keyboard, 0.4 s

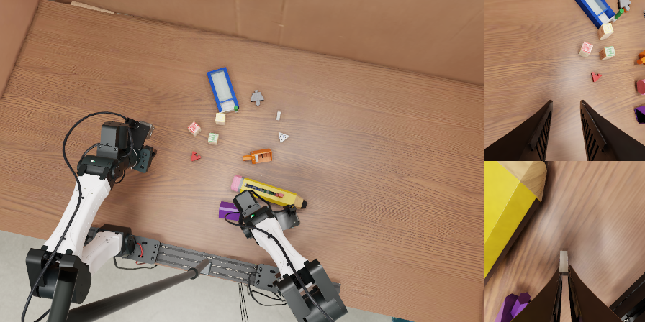R 74 1151 77, 17 98 5, 35 -1 -94, 9. L -280 1041 286, 24 88 41, 93 -8 -36, 37. Camera 1172, 0 97 24, 100 0 0

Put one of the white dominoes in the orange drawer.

R> a1 r49 w15 q7 j1 x7
